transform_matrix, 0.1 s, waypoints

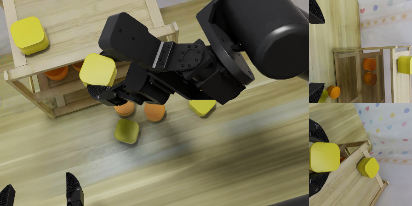R 379 41 333, 45 55 -70, 77 -64 -1, 54. L 263 225 216, 80 -14 -58, -17 -99 1, 105. Camera 160 28 979, 20 -8 -98, -37 -93 0
right matrix: 0.458 0.765 0.452 0.379 0.529 -0.643 0.553 0.041 0.714 -0.014 -0.700 0.333; gripper: 0.054
left matrix: 0.573 -0.169 0.802 0.263 -0.093 -0.986 -0.141 0.225 0.814 0.007 -0.581 0.216; gripper: 0.105

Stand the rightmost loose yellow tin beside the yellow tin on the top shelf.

right matrix: 0.380 0.838 0.391 0.430 0.592 -0.546 0.593 0.064 0.711 0.006 -0.704 0.334; gripper: 0.013
